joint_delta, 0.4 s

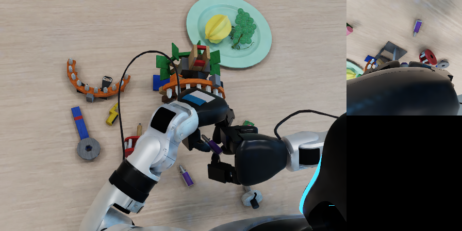R joints -64 -66 72 -29 -84 -14 -27, 198 -1 145, 40 28 -87, -59 81 -1, 14, tips -32 76 131, -33 95 124, -59 42 53. L joints -34 24 -21 -22 39 8 -48, 217 13 142, -51 -37 -78, 59 -81 0, 13, tips 24 74 117, 24 95 119, 54 44 49. Camera 6 210 728, 41 -20 -89, -6 -98 19

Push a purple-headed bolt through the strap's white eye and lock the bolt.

R500500500500500495504486i500500500 L458517539504461505459513t501497501i500501500
